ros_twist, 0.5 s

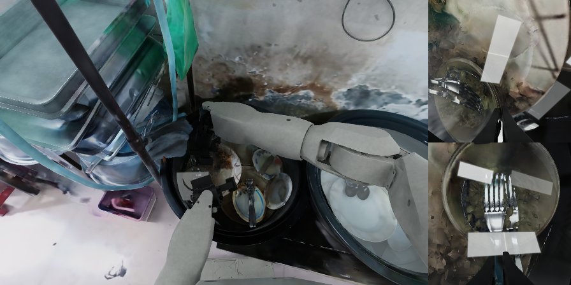R 502 106 764, -42 22 -88, -4 97 26, 7. L 391 86 771, 38 7 -92, -88 -28 -39, 4. Base. Head -3 60. Camera 166 58 1511, 49 -2 -87, -3 -100 0

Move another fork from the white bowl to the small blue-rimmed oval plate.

right_twist: {linear: {x: -0.005, y: -0.024, z: 0.029}, angular: {x: -0.01, y: 0.03, z: 0.03}}
right_gripper: {position: 0.000}
left_twist: {linear: {x: 0.000, y: 0.000, z: 0.000}, angular: {x: 0.00, y: 0.00, z: 0.00}}
left_gripper: {position: 0.002}
cmd_vel: {linear: {x: 0.000, y: 0.000}, angular: {z: 0.000}}
head: {pan: 0.00, tilt: 0.00}
